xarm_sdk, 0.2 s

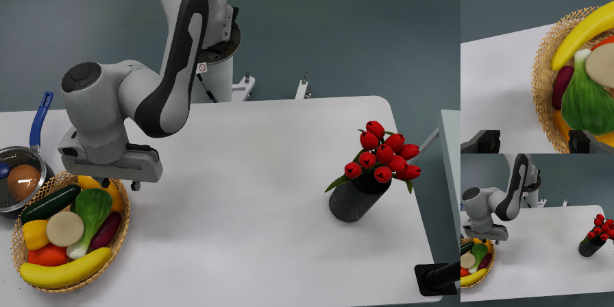R 636 42 175, 26 12 -96, 16 -98 -7, 56. Camera 894 368 967, -45 -13 -88, -30 96 1
arm.set_servo_cartesian([636.2, 41.5, 175.4, -175.6, -15.7, 8.2])
arm.set_gripper_position(614)

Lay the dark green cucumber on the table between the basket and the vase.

arm.set_servo_cartesian([649.9, -17.2, 167.5, -174.3, -14.9, -8.7])
